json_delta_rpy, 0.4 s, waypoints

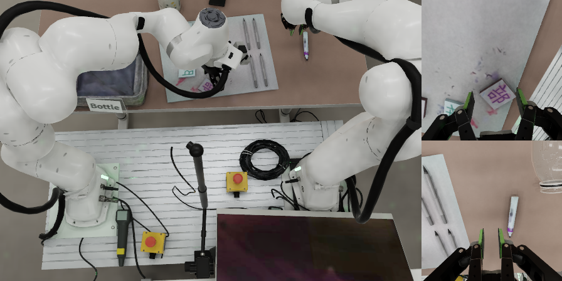R 459 -348 89, 0 -1 -100, 0 -100 1, 27. L 308 -49 36, -1 0 -100, -93 -37 1, 70. Camera -265 -25 1155, 30 -1 -95, -4 -100 0

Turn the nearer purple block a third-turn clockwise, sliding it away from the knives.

{"right": {"position": {"x": 0.1, "y": -0.1, "z": -0.1}}, "left": {"position": {"x": -8.3, "y": 8.2, "z": 1.1}, "rotation": {"roll": 0.1, "pitch": -0.1, "yaw": 5.6}}}
